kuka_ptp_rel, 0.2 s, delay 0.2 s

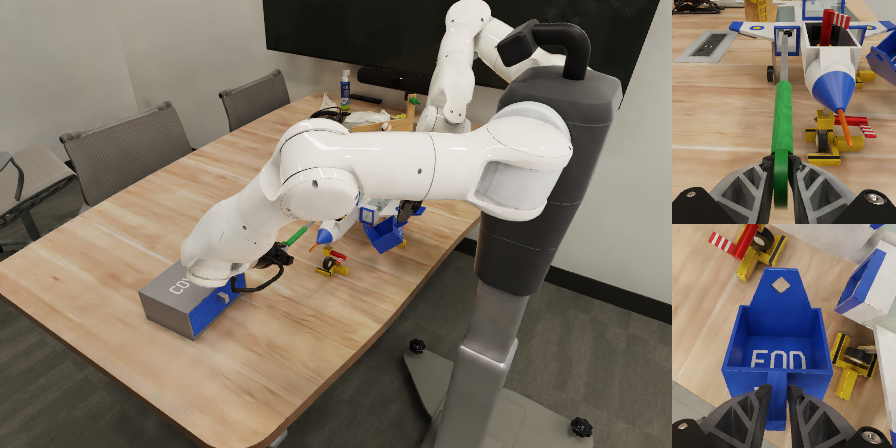R joints 21 -61 -34 -138 155 2 -62, 250 -37 148, 26 11 -96, 43 -90 2, 12. L joints 170 50 -112 -63 -96 -40 -62, 453 184 124, 2 -87 -50, -100 -2 0, 7. Camera -65 823 744, 42 -71 -56, -86 -51 0

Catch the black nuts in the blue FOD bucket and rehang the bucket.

R: PTP_REL {A1 -3.38, A2 -3.53, A3 -0.98, A4 0.52, A5 -2.41, A6 -9.03, A7 -2.57}
R: GRIP(0.0)
L: GRIP(0.0)
